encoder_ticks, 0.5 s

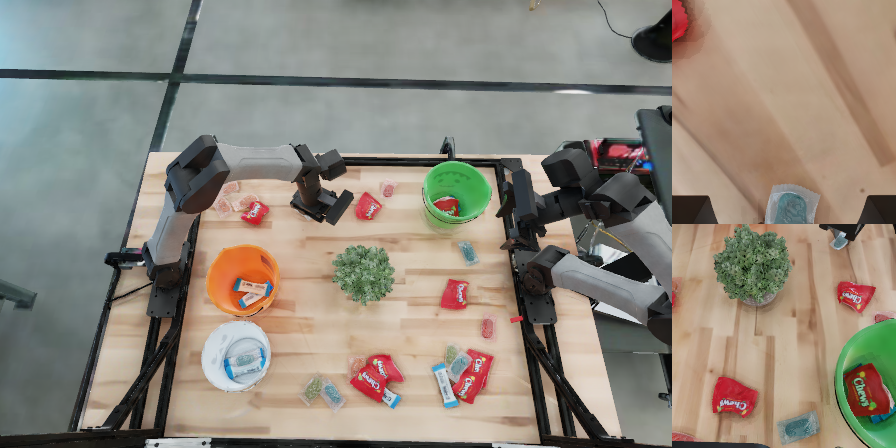R joints -53 41 55 -74 -31 -42, 65 -330 208, 2 67 -74, 100 -2 1, 74. L joints 32 125 88 -50 6 61, 215 129 13, -6 -10 -99, -85 53 0, 31. Camera -305 24 1045, 41 1 -91, 2 -100 -1
1444,2515,2676,1209,1697,1575,74,2408,3466,3053,1474,2113,2747,31

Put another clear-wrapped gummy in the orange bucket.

1444,2515,2676,1209,1697,1575,74,2400,3478,3048,1477,2123,2749,17
